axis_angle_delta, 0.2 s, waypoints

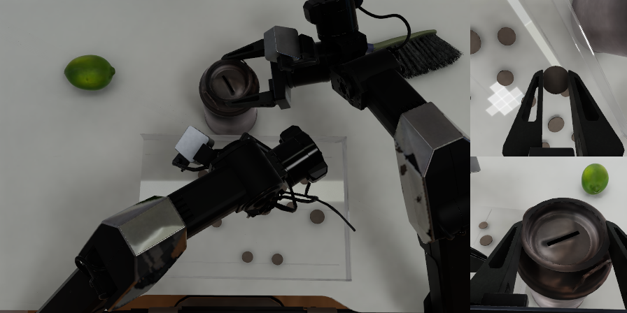R 409 16 154, -9 96 -25, 99 10 1, 70. L 302 19 68, 43 19 -88, 79 -55 26, 24. Camera 103 1 876, 25 1 -97, 0 -100 -1

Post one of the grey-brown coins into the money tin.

right position: 0.0 0.0 0.0; rotation: -0.40 0.92 0.01 0.3; gripper: 6.0
left position: 0.8 0.9 3.6; rotation: -0.81 0.03 0.58 11.1; gripper: 1.3
